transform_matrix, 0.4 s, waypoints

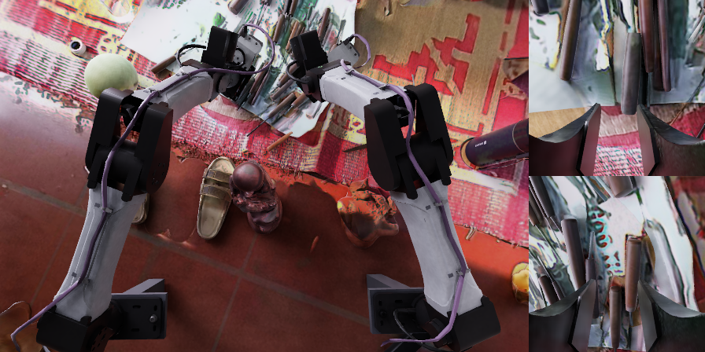R 560 -130 75, 53 -25 -81, -71 -65 -26, 44. L 554 84 71, 47 -26 -84, -59 -80 -8, 37. Camera 177 12 835, 15 -1 -99, -2 -100 1
right matrix: 0.463 -0.710 0.530 0.560 -0.715 -0.653 -0.250 -0.130 0.524 -0.263 -0.810 0.075; gripper: 0.044
left matrix: 0.655 -0.589 0.473 0.554 -0.535 -0.804 -0.260 0.084 0.533 -0.083 -0.842 0.071; gripper: 0.037

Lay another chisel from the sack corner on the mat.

right matrix: 0.462 -0.727 0.508 0.553 -0.704 -0.649 -0.288 -0.133 0.539 -0.225 -0.812 0.065; gripper: 0.045
left matrix: 0.659 -0.605 0.447 0.548 -0.551 -0.793 -0.260 0.085 0.512 -0.075 -0.856 0.062; gripper: 0.038
